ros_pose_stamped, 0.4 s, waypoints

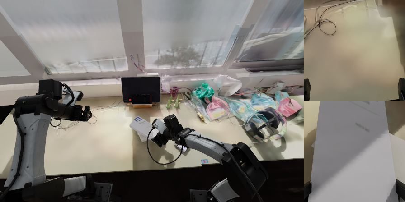R 297 -20 101, 33 58 -74, 86 -50 -1, 85. L 272 353 317, 47 -1 -88, -1 -100 1, 98. Camera -63 -13 836, 65 4 -76, 6 -100 0
right_pose: {position: {x: 0.2970, y: -0.0197, z: 0.1013}, orientation: {x: -0.811, y: -0.463, z: -0.307, w: 0.184}}
right_gripper: {position: 0.0847}
left_pose: {position: {x: 0.2716, y: 0.3533, z: 0.3173}, orientation: {x: 0.971, y: -0.005, z: 0.241, w: 0.005}}
left_gripper: {position: 0.0978}

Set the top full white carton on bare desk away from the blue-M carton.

right_pose: {position: {x: 0.3001, y: -0.0169, z: 0.1101}, orientation: {x: -0.808, y: -0.462, z: -0.315, w: 0.185}}
right_gripper: {position: 0.0740}
left_pose: {position: {x: 0.2717, y: 0.3530, z: 0.3174}, orientation: {x: 0.970, y: -0.005, z: 0.242, w: 0.005}}
